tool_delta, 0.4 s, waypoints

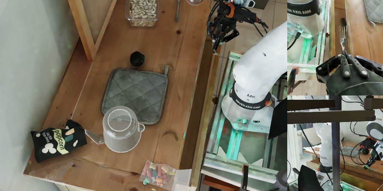R 273 1098 830, -28 83 -49, -95 -18 24, 5. Camera 1122, 0 87 49, 100 0 0

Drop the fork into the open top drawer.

R476502530499500498495
